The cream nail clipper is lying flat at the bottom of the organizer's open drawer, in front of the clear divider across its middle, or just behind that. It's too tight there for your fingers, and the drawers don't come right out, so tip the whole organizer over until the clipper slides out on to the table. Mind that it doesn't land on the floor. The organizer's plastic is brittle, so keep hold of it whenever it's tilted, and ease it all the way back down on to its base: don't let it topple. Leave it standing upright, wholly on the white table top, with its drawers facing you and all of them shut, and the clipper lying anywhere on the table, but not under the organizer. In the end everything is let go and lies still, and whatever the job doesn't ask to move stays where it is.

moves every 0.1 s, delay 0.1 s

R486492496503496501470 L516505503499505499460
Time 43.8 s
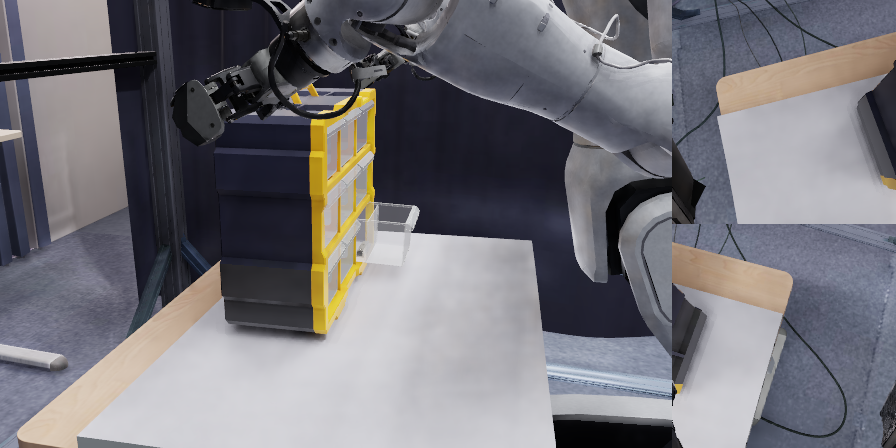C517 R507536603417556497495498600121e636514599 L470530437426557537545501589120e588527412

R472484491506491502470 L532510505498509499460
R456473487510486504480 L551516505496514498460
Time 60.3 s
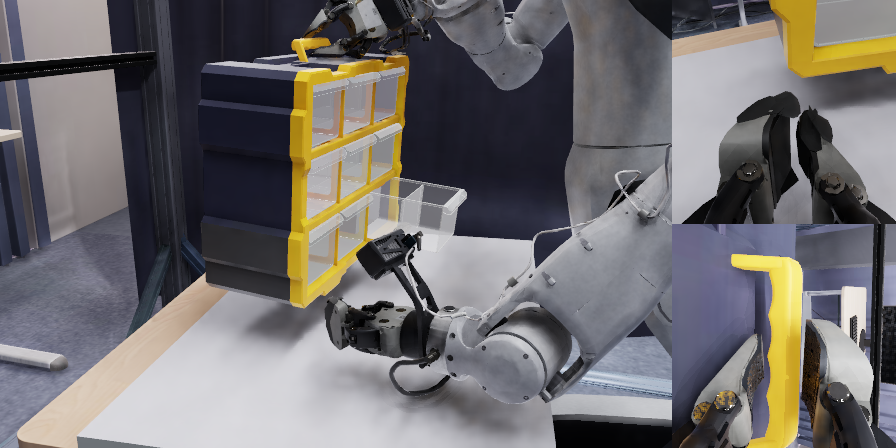C517 R492510498414539467454413517022e582520580 L502594448418509556556498583000e597525407

R504476485497501504490 L498509504
R501479492498500504490 L500505503
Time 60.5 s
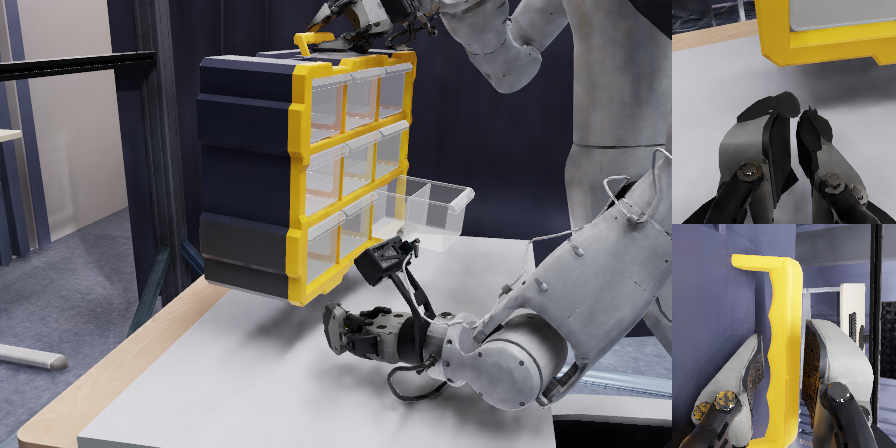C517 R492509496413538468455413518022e581520578 L501595449417509556556498583000e596526408

R500481495498499504490 L501502502
R499482497498499504490 L501501501
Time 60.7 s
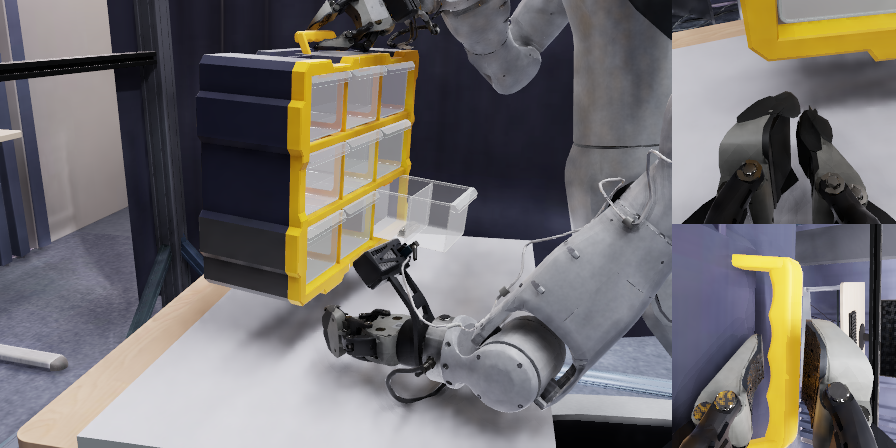C517 R492509496413538468455413518022e581521578 L501596449417509556556498583000e596526408

R499482497498499504490
R500482497498499504490
R500482497498499504490
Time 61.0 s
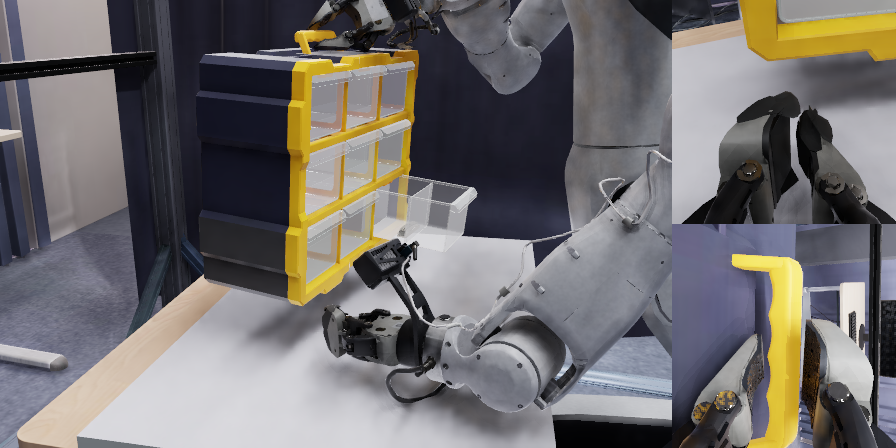C517 R492509496413538468455413518022e581520578 L501596449417509556556498583000e596526408

R499485497499499503490
R499490499
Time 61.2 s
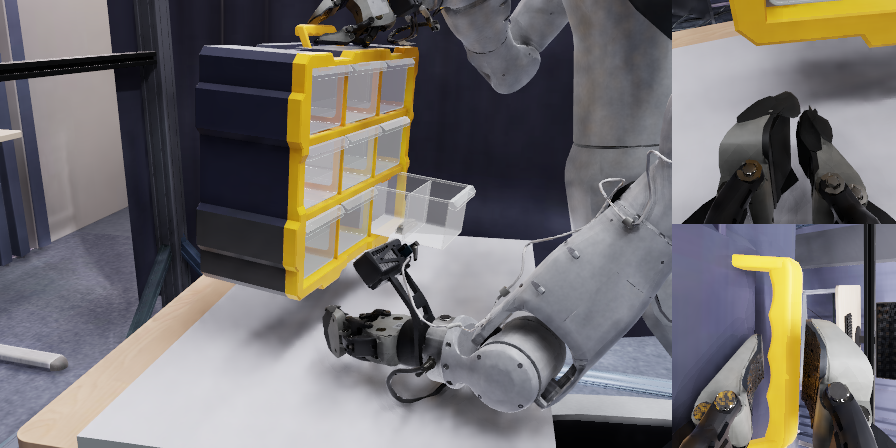C517 R492506495413536467457412519022e580520577 L501596449417509556556498583000e596526408

R500495500
hold
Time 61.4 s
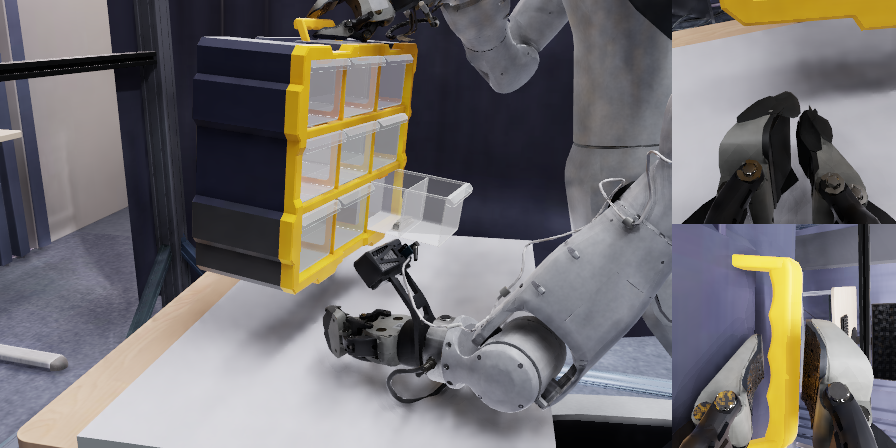C517 R492505495413535467457412519022e580520577 L501596449417510556556498583000e596526408

hold
hold
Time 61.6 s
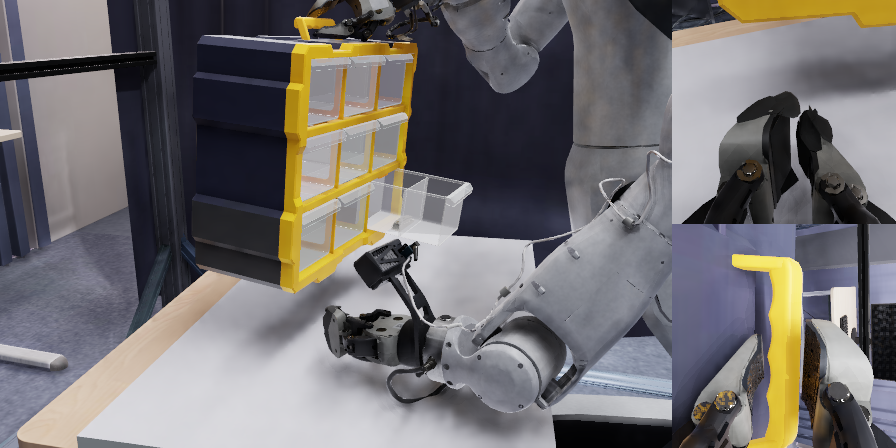C517 R492505495413535467457412519022e580520577 L500596450417510556556498583000e594526409

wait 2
L481500511
L462499522
L457495523
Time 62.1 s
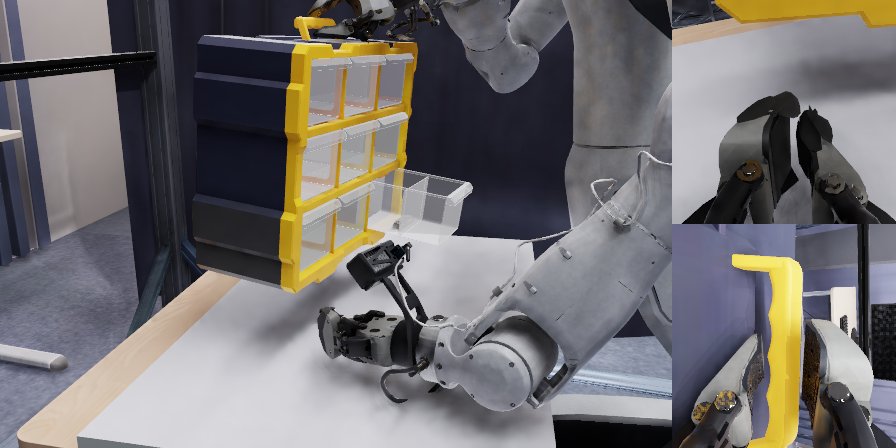C517 R492505495413535467457412519022e580520577 L492596454417510556556498583000e589528412

L464495517
R500501499499500501490 L479494505
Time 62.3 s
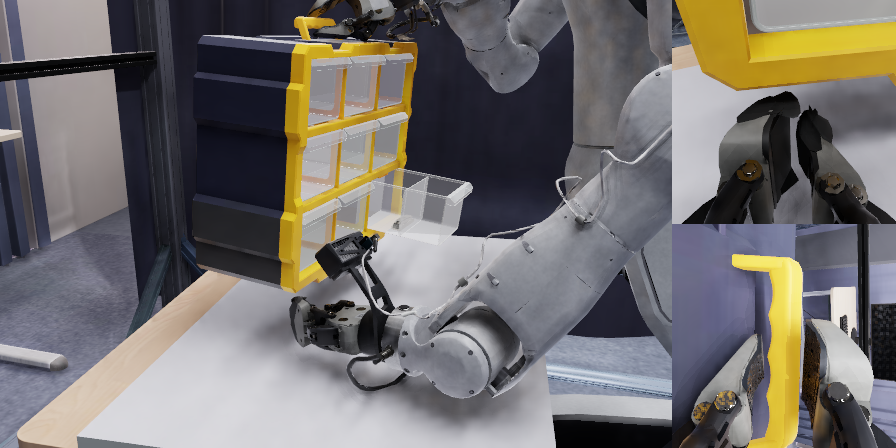C517 R492505495412535467457411519022e580520577 L486595457417510556556498583000e585528414

R499502499498500501490 L488490498
R498507498495500501490 L491491485
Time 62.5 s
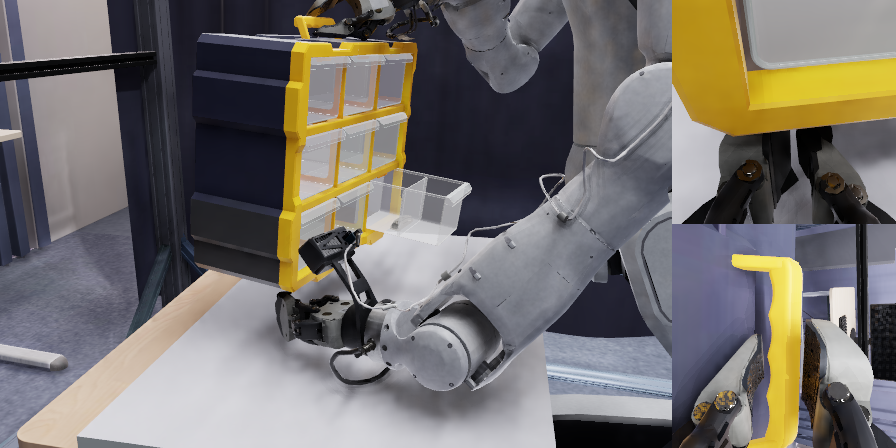C517 R492504495412533466459411520022e581520578 L484594457418510556556498583000e584528414

R498512498493500501490 L490492478
R498514499490500502490 L487488470499502501500
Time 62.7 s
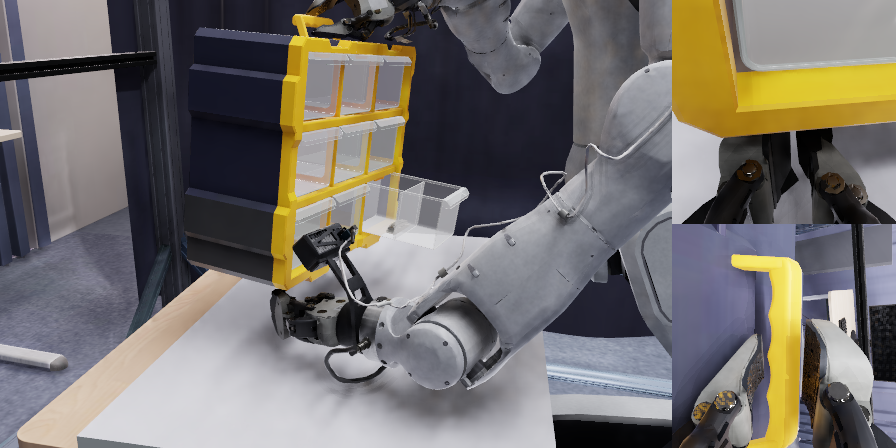C517 R491505494412530464460412525022e582521579 L483592453418510556556498583000e583527412

R498515500488499502490 L485482466499505501500
R498517503486499502490 L483476463499508501500
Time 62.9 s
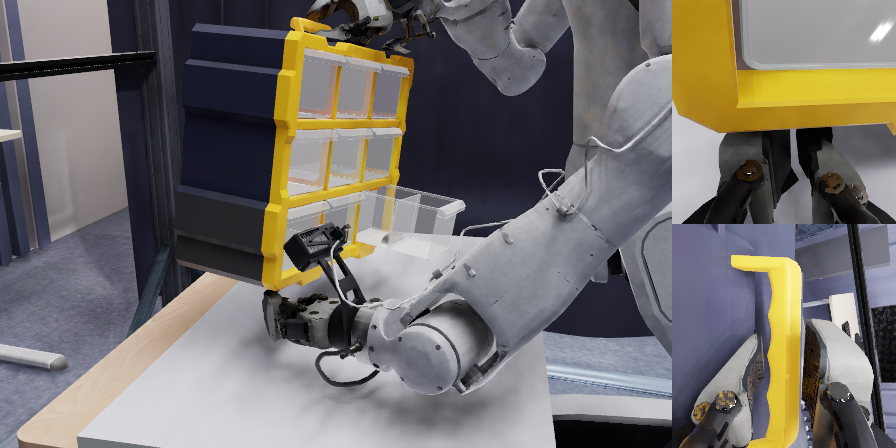C517 R491507494411525461461414532022e586522580 L480589447420509559559498581000e581525408

R498517507485500502490 L483473465499510500500
R499518513484500503490 L483468468500511501500
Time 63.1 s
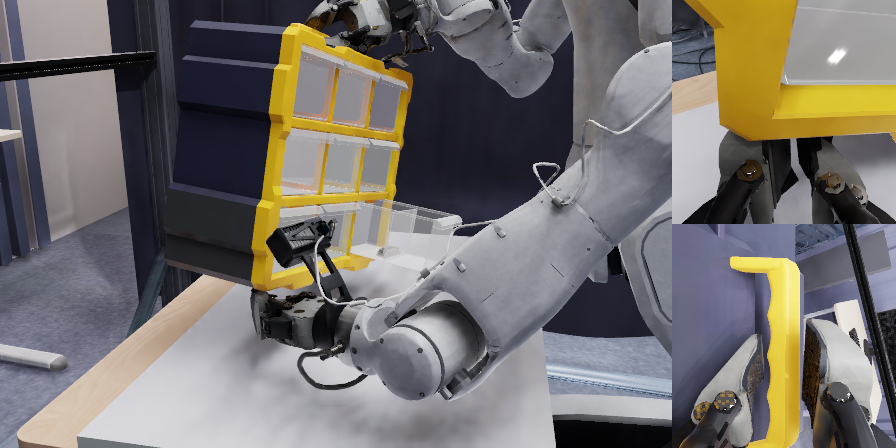C517 R491509496411516457464418544022e592524583 L477583438426510567567498574000e577522401

R501520516483500503490 L485464472501511502500
R509518529483501504490 L490456486501511503500
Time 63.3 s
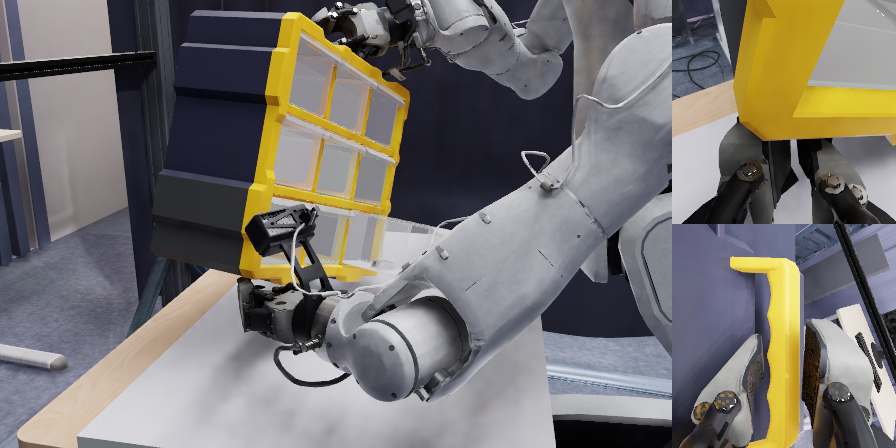C517 R491512499411507456466423554022e598524586 L475576433432509572573498569000e574518397

R516514538482501505490 L496449498501512503500
R522512550483500506490 L504444515502511503500
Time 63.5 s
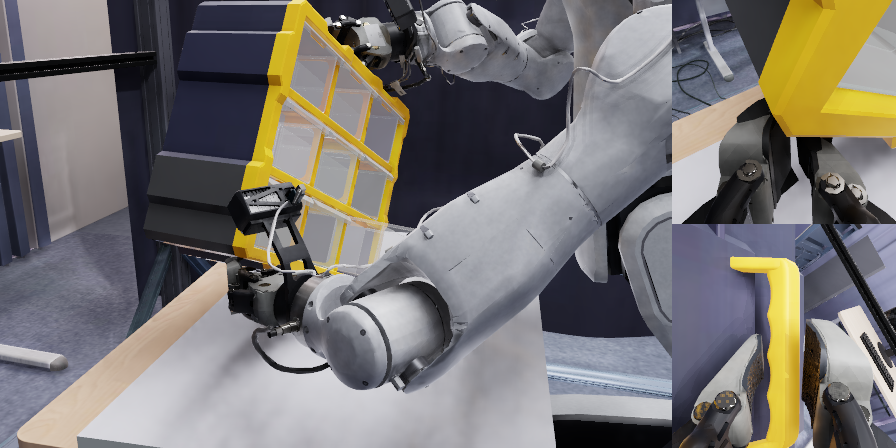C517 R494513508411497455470430564022e607523591 L475566434438508578578498563000e575515392

R526511556483500507490 L509442525502510503500
R527516561484503504490 L515444534503511503500
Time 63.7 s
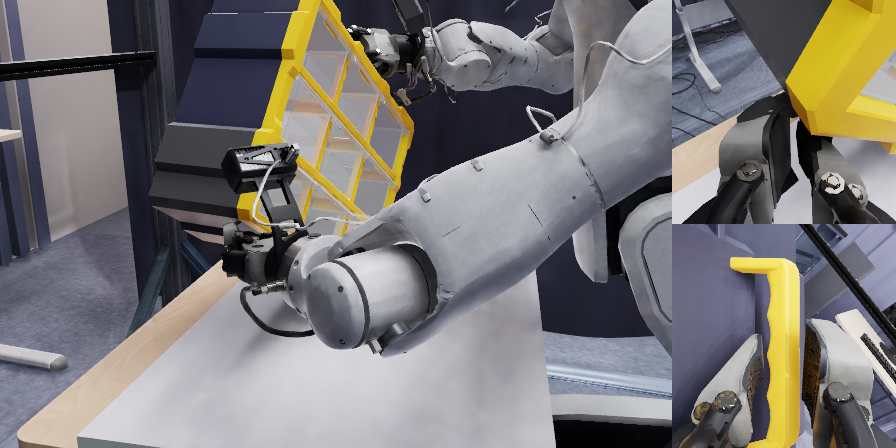C517 R498514516411489455472435571022e614520596 L477558438442507581581498559000e577514389

R526521561485505501490 L515446536503510503500e508481478
R525529560487508495490 L515450542503510502500e502481480
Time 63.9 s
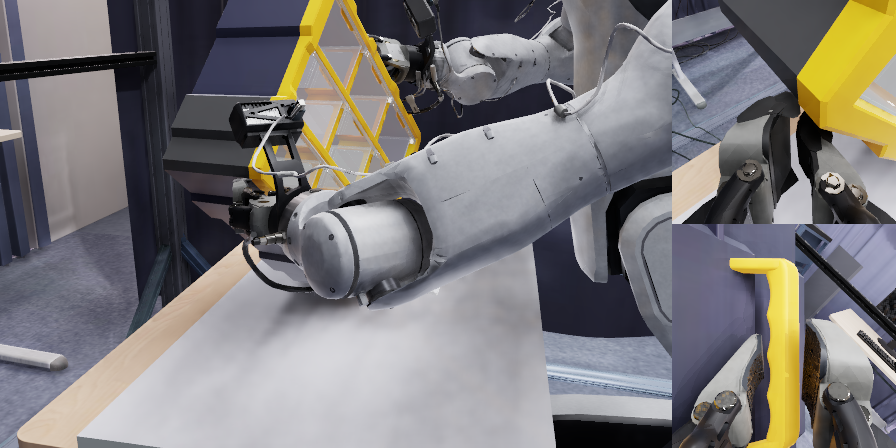C517 R504516532410481462477446581022e624515602 L479545446448504585585499552000e580510384

R524533559488511490490e539479512 L517455549502512502500
R525542555488510487490e536479510 L520460552501511501500
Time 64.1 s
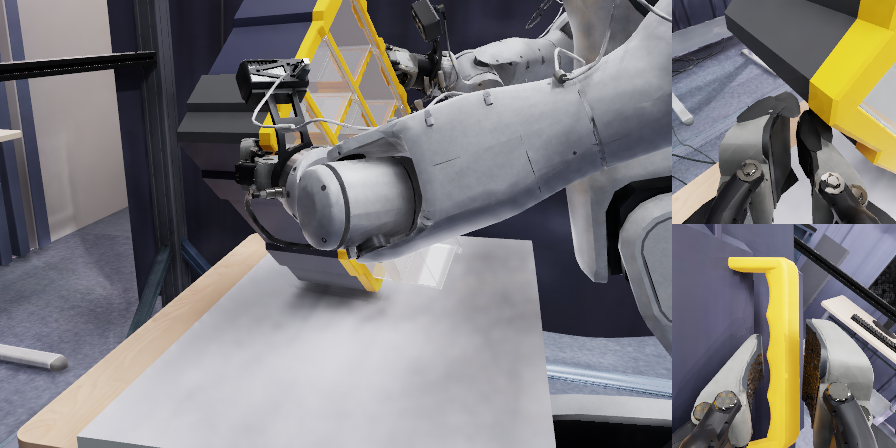C517 R507519541407482468480452586022e629512604 L482538454453502588588499547000e580508382

R526548553487509485490 L522463552500511500500
R525555551487507483490 L525467554499510500500e493490493
